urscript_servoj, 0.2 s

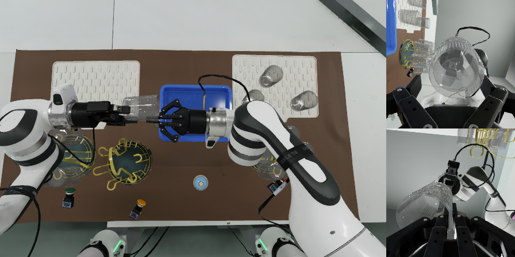R joints 21 15 8 -109 109 116 45, 539 115 310, 5 100 1, -99 5 -9, 8. L joints -10 6 8 -118 -87 88 27, 553 164 311, 0 -100 -4, 14 -4 99, 88. Camera 449 -1 856, 12 -2 -99, -1 -100 2
servoj([0.3649, 0.2578, 0.1456, -1.9028, 1.8962, 2.0305, 0.7851]) # right
rq_move(231) # right
servoj([-0.1734, 0.1068, 0.1436, -2.0555, -1.5257, 1.5426, 0.4663]) # left
rq_move(0) # left

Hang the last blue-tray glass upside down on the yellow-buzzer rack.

rq_move(255) # right
servoj([-0.1692, 0.1413, 0.1423, -2.0213, -1.5715, 1.5268, 0.4639]) # left
